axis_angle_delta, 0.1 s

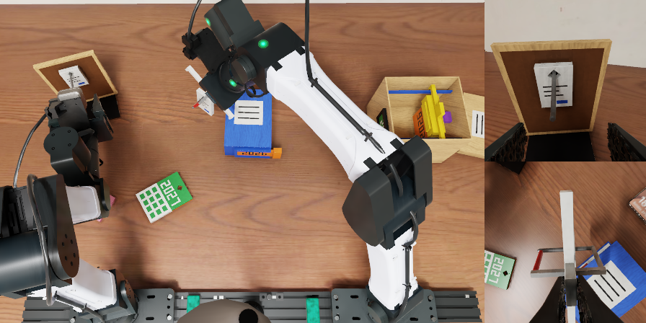R 397 74 195, 24 41 -88, 76 -64 -9, 8. L 395 350 143, 95 23 -21, 23 -97 -1, 57. Camera 3 20 883, 34 0 -94, 0 -100 0

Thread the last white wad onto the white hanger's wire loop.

right position: 0.0 0.0 0.0; rotation: -0.34 0.50 -0.79 0.1; gripper: 0.0
left position: 1.4 1.1 -0.6; rotation: -0.11 -0.14 0.98 4.5; gripper: 5.8
